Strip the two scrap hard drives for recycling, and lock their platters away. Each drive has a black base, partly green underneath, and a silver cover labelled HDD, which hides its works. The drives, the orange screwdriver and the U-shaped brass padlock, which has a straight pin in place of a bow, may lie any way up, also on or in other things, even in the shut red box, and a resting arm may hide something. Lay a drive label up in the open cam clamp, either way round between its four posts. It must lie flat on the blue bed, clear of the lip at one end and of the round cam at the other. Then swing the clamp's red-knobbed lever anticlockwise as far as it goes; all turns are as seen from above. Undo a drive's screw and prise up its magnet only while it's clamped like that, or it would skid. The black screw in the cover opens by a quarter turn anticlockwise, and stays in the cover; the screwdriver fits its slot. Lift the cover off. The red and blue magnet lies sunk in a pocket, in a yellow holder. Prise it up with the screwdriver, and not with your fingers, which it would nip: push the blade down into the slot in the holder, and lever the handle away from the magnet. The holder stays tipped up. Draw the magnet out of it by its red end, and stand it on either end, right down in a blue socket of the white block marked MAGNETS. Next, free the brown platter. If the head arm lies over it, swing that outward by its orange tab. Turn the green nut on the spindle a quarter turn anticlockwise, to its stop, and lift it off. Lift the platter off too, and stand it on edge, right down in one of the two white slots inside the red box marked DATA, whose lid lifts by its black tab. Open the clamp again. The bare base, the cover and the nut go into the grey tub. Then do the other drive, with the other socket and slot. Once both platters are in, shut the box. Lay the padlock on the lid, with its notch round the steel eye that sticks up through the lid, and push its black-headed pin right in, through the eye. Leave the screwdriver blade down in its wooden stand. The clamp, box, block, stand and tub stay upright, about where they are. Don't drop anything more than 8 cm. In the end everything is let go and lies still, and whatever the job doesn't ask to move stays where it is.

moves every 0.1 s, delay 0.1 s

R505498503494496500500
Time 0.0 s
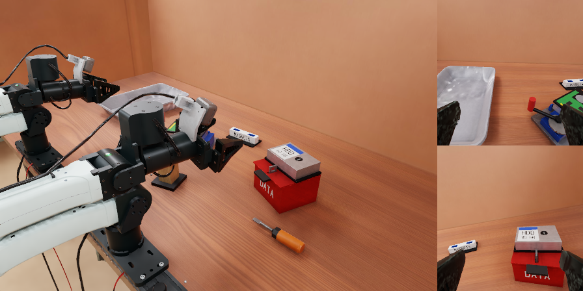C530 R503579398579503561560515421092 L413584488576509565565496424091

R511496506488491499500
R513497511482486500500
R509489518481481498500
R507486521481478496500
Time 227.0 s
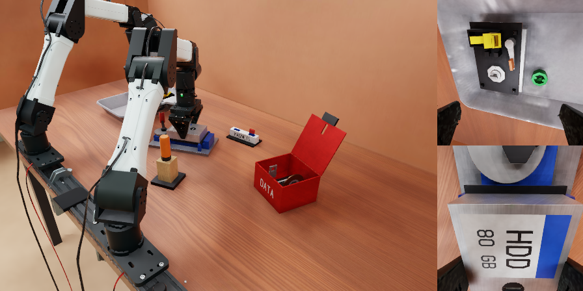C530 R472620474500600499530501595074 L427601554513596523430525433090

hold
hold
hold
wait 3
R501501500500501500519
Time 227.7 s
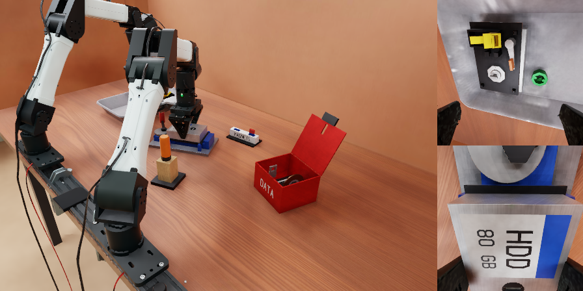C530 R472620474500600499530501596074 L427601554513596523430525433090

R501501500500501500519
R501501500500501500516
R499502499
R498502499
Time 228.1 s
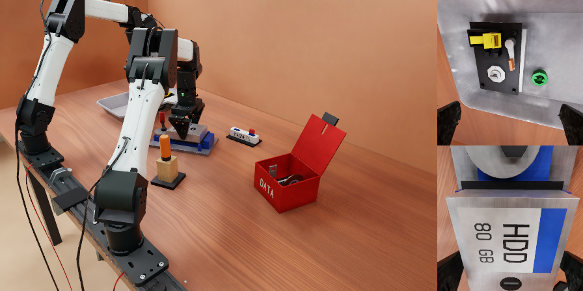C530 R473619475500600499530501595091 L427601554513596523430525433090

R498502499
R498502499
R498502499
R499490503503500500500 L505502486498502501460
R499477508506500499500 L511503472497503502460
R500467511509500499500 L514502464496504502464
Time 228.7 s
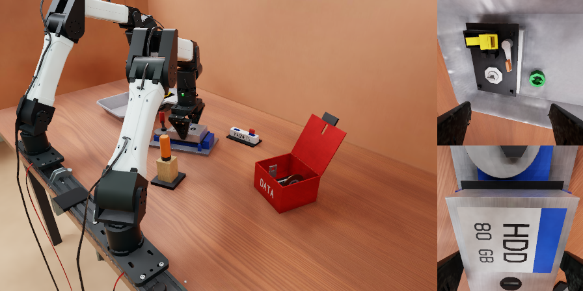C530 R473619475500600499530500595091 L427604550511597519429521433052

R499455507508500499500 L521495460498504502483
R497446500506500499500 L520493460498503502491
R496440499507499499500 L517495461498502502500
R494444490509499499500 L514498461497502503500
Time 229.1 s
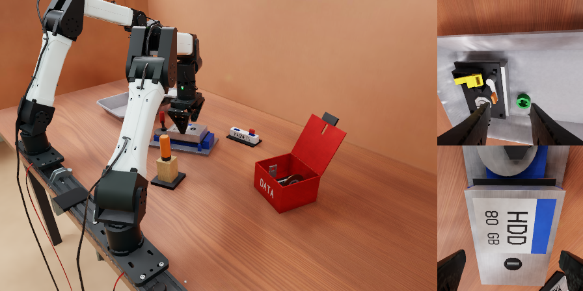C530 R473611474500600499530501595091 L434604537510598515424518438035

R491450479508499499500 L513499461496501503500
R489457466505498499500 L514498461496501503500
R491470475504498500500 L510497472
R492476473504498500500 L510496472498501502500
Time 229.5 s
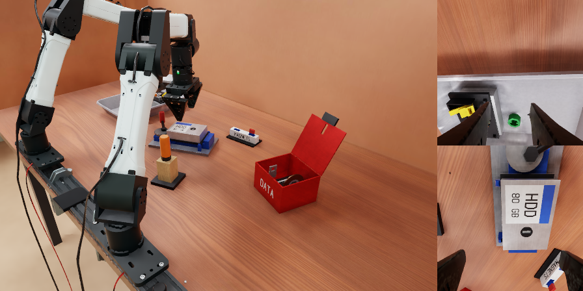C530 R472598466501600504530495595091 L439605526508599510421512440035

R490478469505498499500 L511497468498501502500
R489473461505498499500 L513498461497502503500
R491473472506498499500 L511497470498501502500
R491477471507498499460 L510497471498500502500
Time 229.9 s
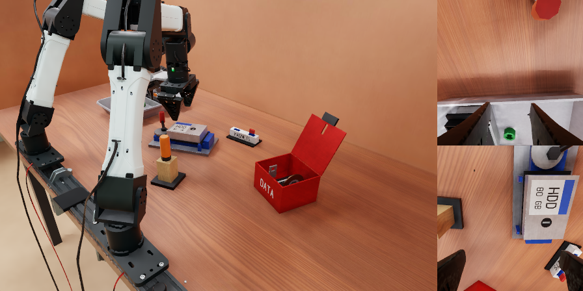C530 R470592456502600508530492595091 L443606515505600506418508444035

R490486466506498499460 L510498468497501502500
R488487456504497499478 L512499462496501503500
R490486469504497499500 L511497470497501502500
R490489469505497499500 L509502476
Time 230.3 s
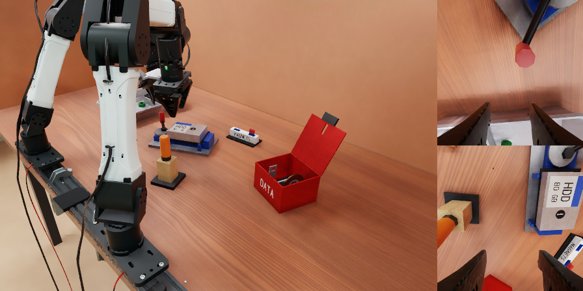C530 R468588446503599512530487595049 L446607505502600503416503446035

R490497465505497499500 L507507480498499500500
R489499459504497499500 L505510479497499501500
R490496467505497499500 L508507482
R492502476503497499500 L507503487
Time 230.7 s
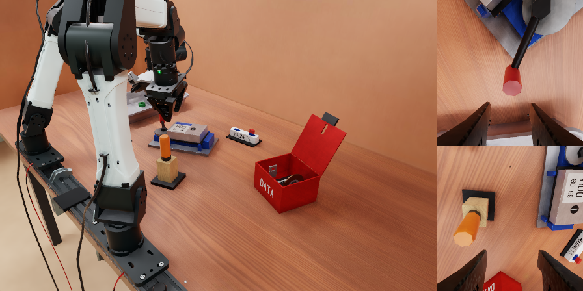C530 R466587435503599517529483594049 L447610500500600501415500447035

R493510481501497500500 L505502492
R493513483500497500500 L503501495
R493511485500497500500 L503500495
R494507488501497500500 L503500495
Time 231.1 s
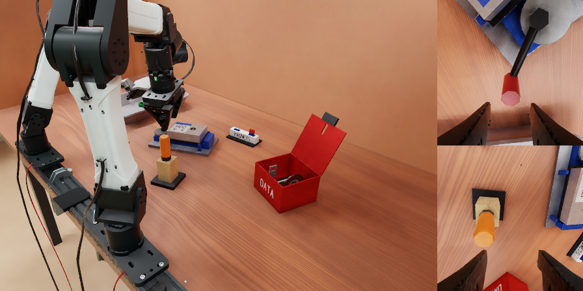C530 R465591431503599516529483594049 L447610500500600501416500446035

R494506490501497500500 L504500495
R494506490501497500500 L503500496
R494506490501497500500 L502500498
R494506489501497500500
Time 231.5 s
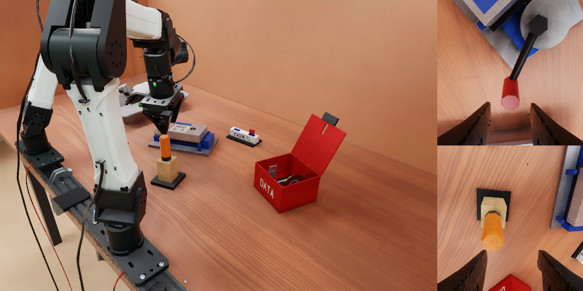C530 R465593429503599516529484594049 L448610498500600500416500446035

R494504491501497500500
R495502493501497500500
R495501496501497500500
R495501496501497500500
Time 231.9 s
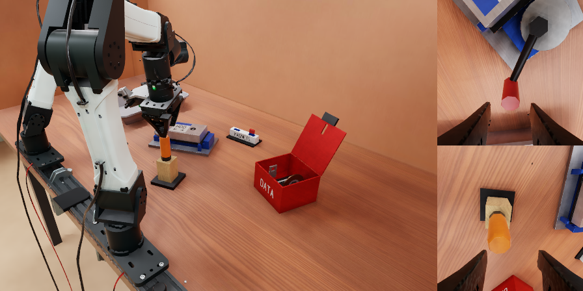C530 R465594427503599516529484594049 L448610498500600500416500445035

R495501496
R495501496
R496500497
R497500498
hold
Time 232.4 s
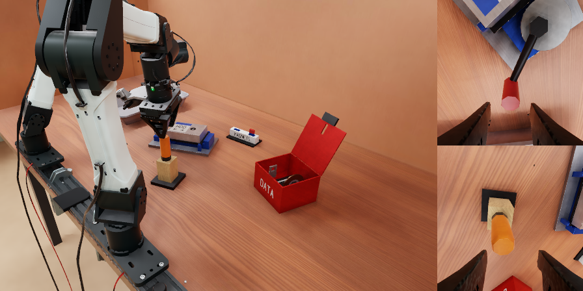C530 R464594427503599517527483595049 L448610498500600500416500445035

hold
hold
hold
L499511501
L499523501
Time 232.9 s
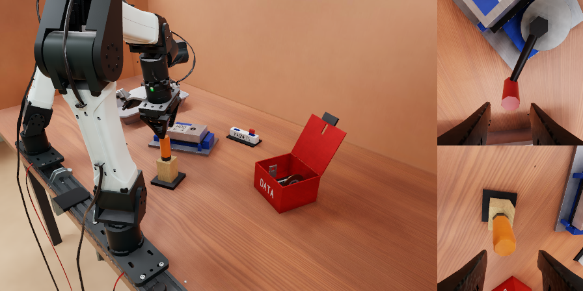C530 R464594426503599517526483595049 L449611499502600501416502445035

L488516496500492499500
L479504491500484499500
L476495487500477499500
L481489487501473497500
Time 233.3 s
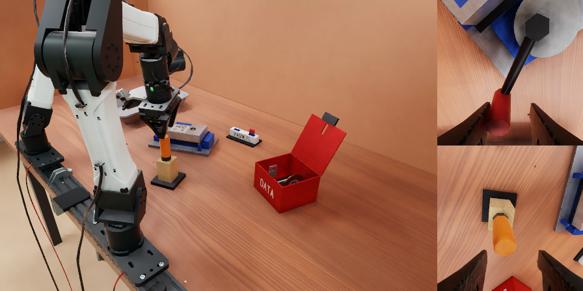C530 R464594426503599517526483595049 L444615496503600502424504435035

L481493486499471498500
L480498484498470500500
L483499482498470500500
L485500480498470500500
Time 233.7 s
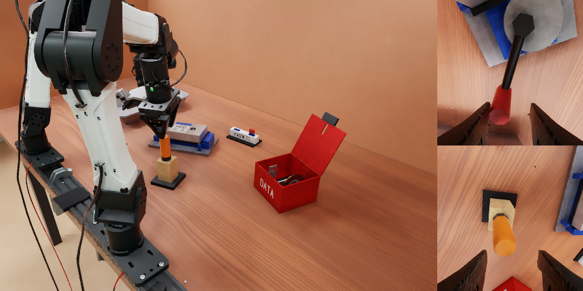C530 R463594426503599517526483595049 L439614492504600503443504418035

L488500478498470500500
L490500476498470500500
L493500475498470499500
L495499474498470499500
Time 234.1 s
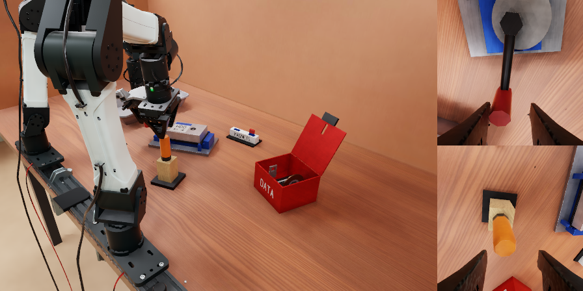C530 R463594426503599517526483595049 L435614486503600503468504405035

L498499474497470499500
L500499474497470499500
L503499474497469499500
L505499474497469498500
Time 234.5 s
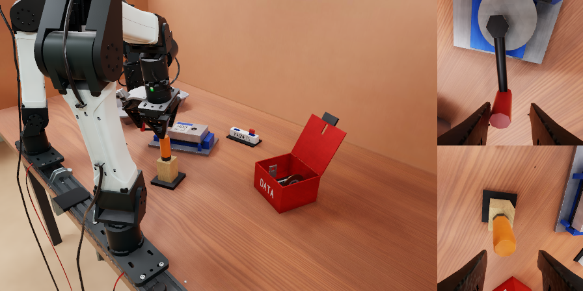C530 R463594426503599517526483595049 L435614477503600503498503400035

L510500478497471499500
L512501482497474499500
L513501486497478499500
L512502490498483499500
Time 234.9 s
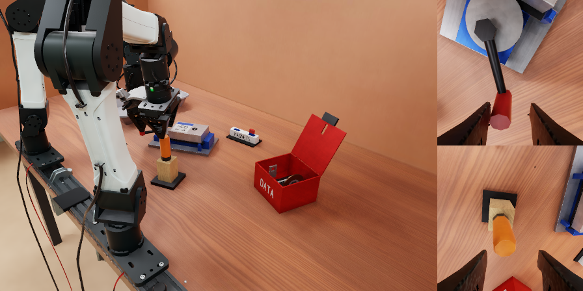C530 R463594426503599517526483595049 L437614472503600503519502402035

L510503491498486500500
L509504491498488501500
L507504491498488501500
L506504491498488502500
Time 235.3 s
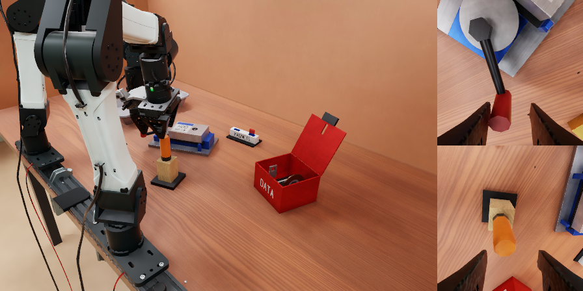C530 R463594426503599517526483595049 L438615469502600502531501405035

L506504491498488502500
L505504492498490502500
L504503495498493502500
L504502497499496501500
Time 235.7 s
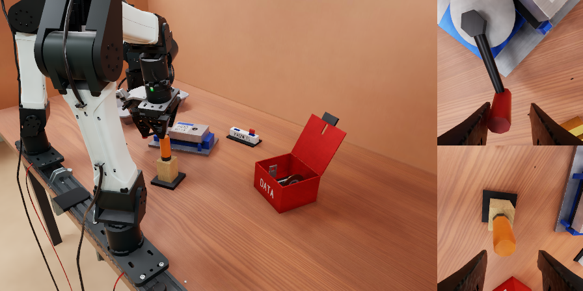C530 R463594426503599517526483595049 L439616467501600501540501408035

L504501498
L504501498
L504501498
L504500499
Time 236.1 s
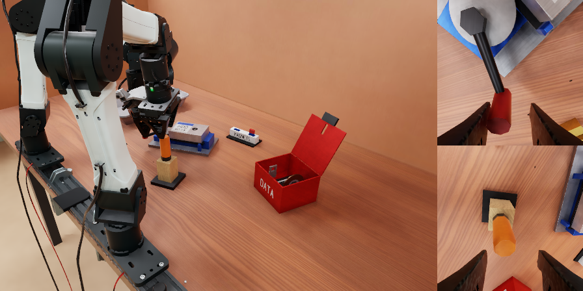C530 R463594426503599517526483595049 L439617467500600501542501409035

L503499499
L502499500
hold
hold
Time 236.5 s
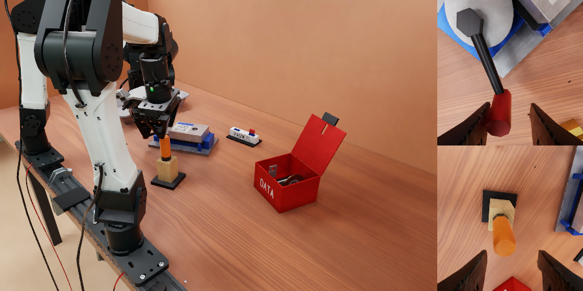C530 R463594426503599517526483595049 L440617467500600501542501409035

R499513499494502500500
R498523498489504499500
R499525497488505499500
R501526496487505499500
R504523495489504499500
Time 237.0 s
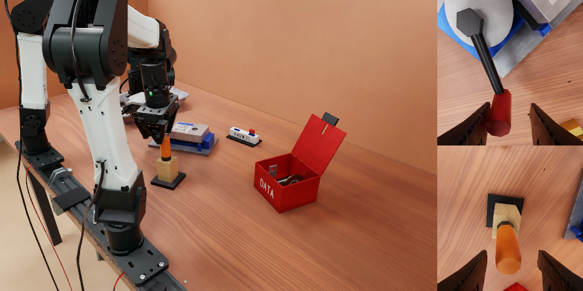C530 R462599426502600508527491596049 L440617467500600501542501409035

R504522495489503499500
R504516496492503498500
R504514497494503498500
R504514497496502498500
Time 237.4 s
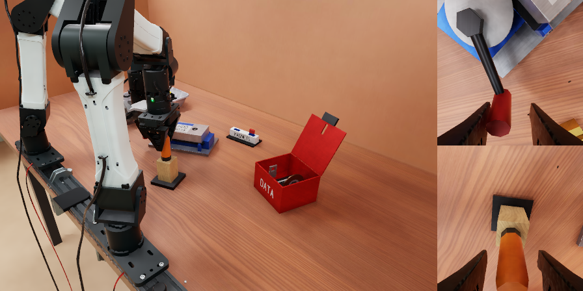C530 R462604426501600502529498596049 L440617467500600501542501409035

R504515498497502498500
R504516497497502498500
R504515498497502498500
R504515497496502498500
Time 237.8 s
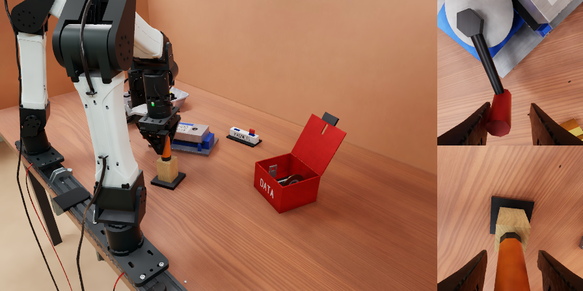C530 R462607426501600503529497596049 L440617467500600501542501409035

R504512498496502498500
R504510497497502498500
R504508498497502498500
R504506497497502498500
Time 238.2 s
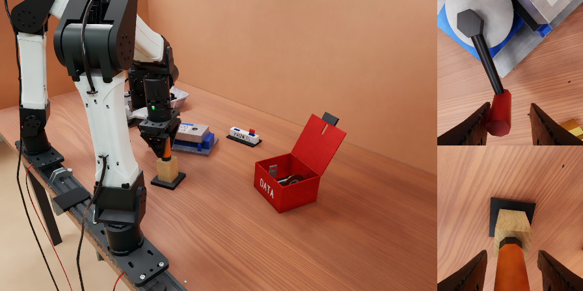C530 R462609426501600502529498596049 L440617467500600501542501409035

R504505498497502498500
R504505498497502498500
R503505498497501498500
R502503499
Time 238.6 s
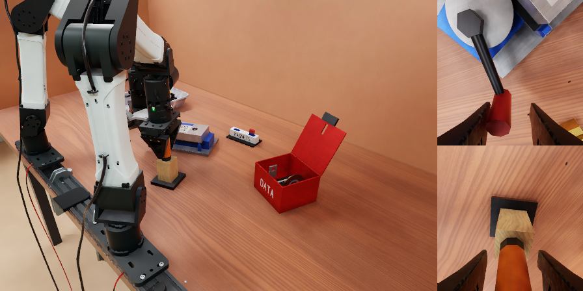C530 R462610425502600500530499595049 L440617467500600501542501409035

hold
hold
hold
hold
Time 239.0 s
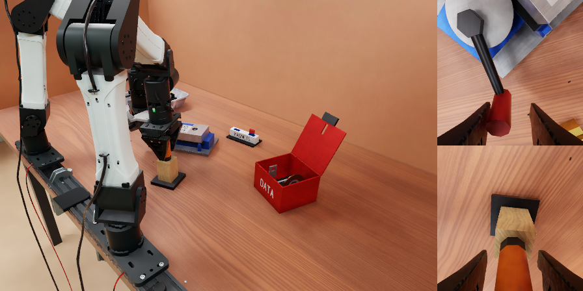C530 R463610425504600499530499595049 L440617467500600501542501409035

hold
hold
R500499502
hold
hold
R500498501
R500498501
R500498502
R500498502
R500498502
R500498502
R500498502
R500499502
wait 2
R500499500500500500460
R500499500500500500460
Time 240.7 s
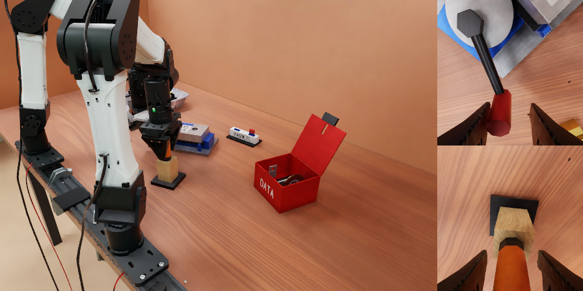C530 R463610425504600500530499595028 L440617467500600501542501409035

R500500500501500500473
R500500500501500500478
R500500499500500500478
R500500498500500500478
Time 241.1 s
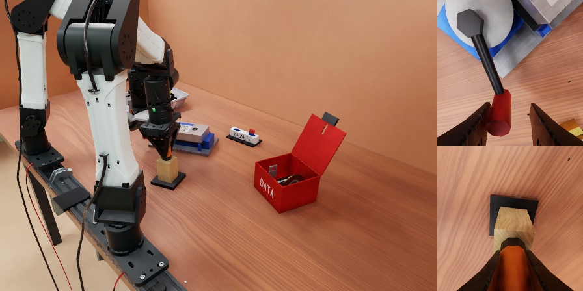C530 R463610425504600500530499595024 L440617467500600501542501409035

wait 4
R500490501504500500490 L503490500500500496500
R500480504508500499490 L506481501501500493500
R501465507509500499490 L501468505501499494500
R501455508507500500490 L495457509501499496500
R501454509504500500490 L486466521502494496500
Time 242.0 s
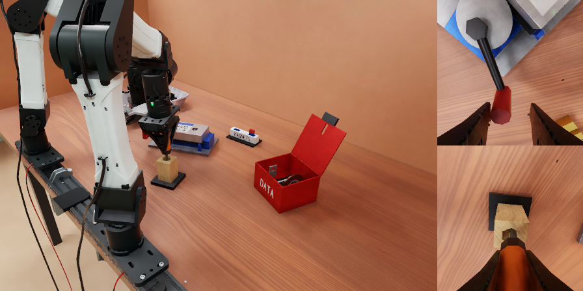C530 R463600426504600505530494595024 L441607467506600500543497410035

R501457508504500500490 L479481534505488496500
R501469506 L473496534505487500500
R503479511501506501490 L467504533505486502500
R506486515499512502490 L464508535506484501500
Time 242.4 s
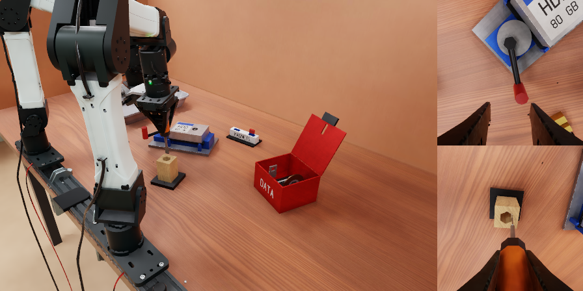C530 R463590427505600506531493595024 L438602477515599503554495416035

R506492515498513503490 L466509530505486502500
R506500518498517503490 L465508531505485502500
R508501520500521503490 L464509534505484502500
R508500518501519503490 L465509528504485503500
